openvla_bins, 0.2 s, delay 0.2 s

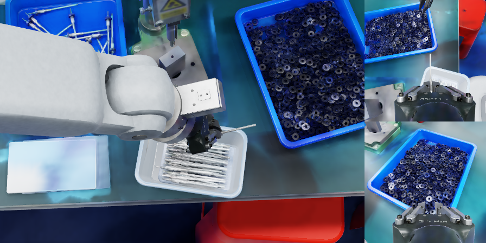R 345 -27 1019, -42 -19 89, 73 -65 21, 21. L 63 19 928, 42 15 90, 14 96 -23, 6. Camera 1015, 0 -30 -95

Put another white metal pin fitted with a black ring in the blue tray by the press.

127 128 131 128 128 128 55 128 128 128 128 128 128 0
